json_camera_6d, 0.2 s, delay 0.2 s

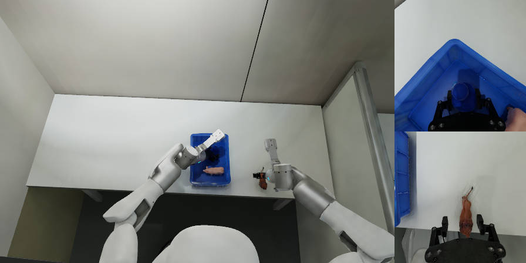R 284 184 1235, -4 11 99, 100 -7 5, 53. L 76 98 1363, 47 -3 88, 66 67 -33, 42. Camera 1297, 1 -45 -89
{"right": {"position": [0.284, 0.184, 1.235], "rotation": [-0.075, -0.991, 0.110, 0.996, -0.070, 0.048], "gripper": 0.053}, "left": {"position": [0.076, 0.098, 1.363], "rotation": [0.585, -0.737, -0.337, 0.659, 0.675, -0.332], "gripper": 0.042}}

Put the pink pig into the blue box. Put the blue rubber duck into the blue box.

{"right": {"position": [0.295, 0.191, 1.242], "rotation": [0.013, -0.994, 0.111, 1.000, 0.014, 0.005], "gripper": 0.053}, "left": {"position": [0.077, 0.105, 1.372], "rotation": [0.589, -0.733, -0.340, 0.654, 0.680, -0.333], "gripper": 0.000}}
